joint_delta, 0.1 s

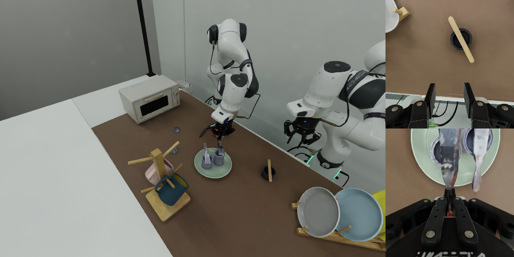R joints 23 11 20 -110 -12 118 1, 451 -31 134, 6 -11 -99, 75 -65 12, 6. L joints -9 -43 -17 -145 -11 104 -19, 307 268 231, 0 0 -100, 8 -100 0, 39. Camera 993 370 787, -49 -56 -66, -75 66 0

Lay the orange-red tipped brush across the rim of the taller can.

R499524503522501495463494 L500500500500500500500501
